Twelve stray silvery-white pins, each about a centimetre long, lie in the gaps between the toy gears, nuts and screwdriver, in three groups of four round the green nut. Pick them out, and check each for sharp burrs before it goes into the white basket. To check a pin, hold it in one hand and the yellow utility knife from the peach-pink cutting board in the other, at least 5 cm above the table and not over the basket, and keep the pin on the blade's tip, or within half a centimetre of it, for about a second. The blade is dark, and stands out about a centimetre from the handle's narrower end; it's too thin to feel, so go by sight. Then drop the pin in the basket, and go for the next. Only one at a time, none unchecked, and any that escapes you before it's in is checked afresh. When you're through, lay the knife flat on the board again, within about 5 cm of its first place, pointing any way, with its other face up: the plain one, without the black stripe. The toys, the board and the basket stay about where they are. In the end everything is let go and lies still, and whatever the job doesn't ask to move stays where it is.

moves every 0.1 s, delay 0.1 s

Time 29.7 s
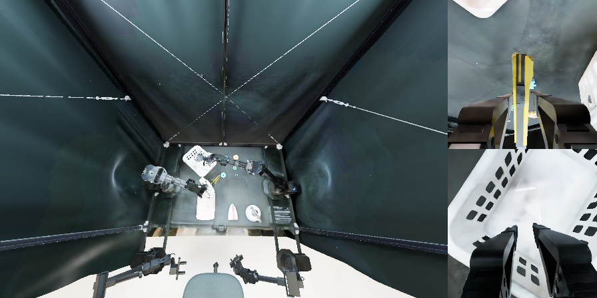C564 R458786352447585506509498600016 L483792315541582540570500428020

R545476503500497498500
R530483501
R531487501501498499500
R537491500501497498500
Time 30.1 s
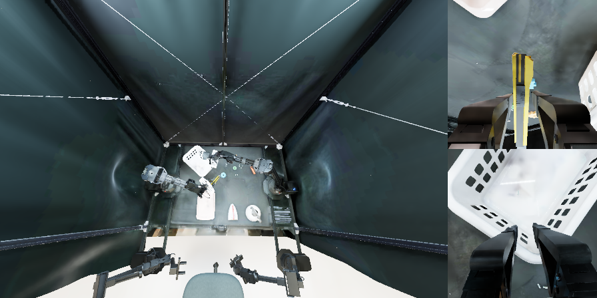C564 R471781353450587504505498600016 L483792315541582540570500428020

R543491500501496498500
R534492502
R534494502500498499500
R538499500500497498500
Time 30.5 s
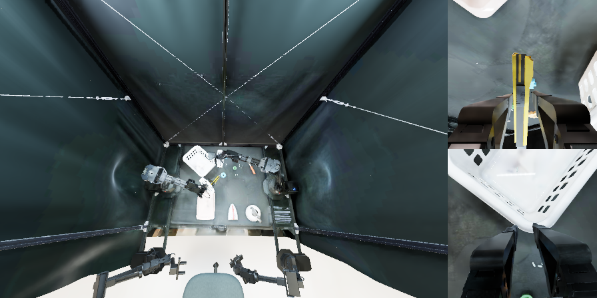C564 R483781353453588503501497600016 L483792315541582540570500428020

R543501500500497497500
R533500501
R533504500500498498500
R536508499500497498500
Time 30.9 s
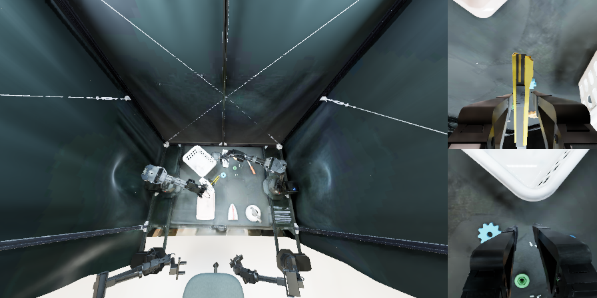C564 R495782354455589501497497600016 L483792315541582540570500428020

R541511499500497497500
R532509500500498498500
R533510500500498498500
R536513499500497497500
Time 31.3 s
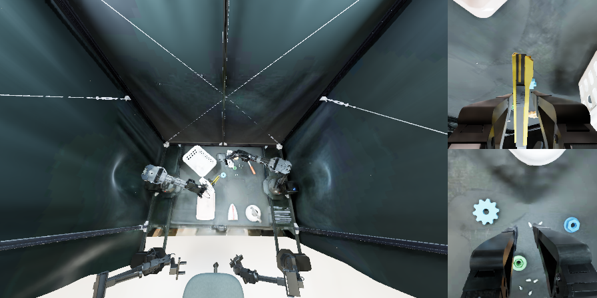C564 R506786354458591500492497600016 L483792315541582540570500428020

R542515499500497496500
R533511499500498497500
R533511499499498497500
R537514498499497497500
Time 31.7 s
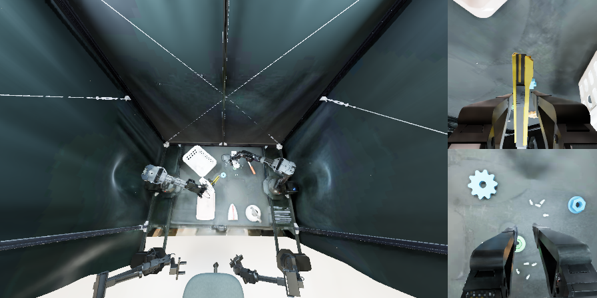C564 R517790354461592498488497599016 L483792315541582540570500428020

R542517499499497496500
R533513499499499497500
R533514498499498497500
R537515497499497497500
